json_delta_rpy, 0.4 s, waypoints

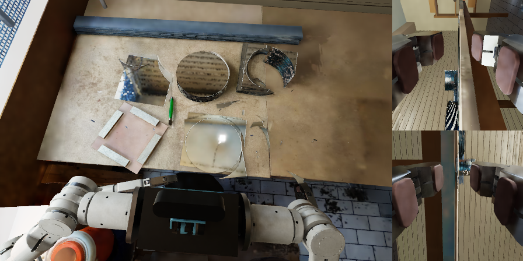R 166 -557 0, 97 26 -1, 2 -2 100, 51. L 146 98 5, 25 -97 1, 3 0 -100, 51. Camera 68 -9 1088, 31 2 -95, 8 -100 1

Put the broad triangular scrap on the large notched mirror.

{"right": {"position": {"x": 5.0, "y": 3.3, "z": -2.0}, "rotation": {"roll": 0.8, "pitch": -1.0, "yaw": 0.1}, "grip": 0.50}, "left": {"position": {"x": -0.1, "y": -0.1, "z": 0.2}}}
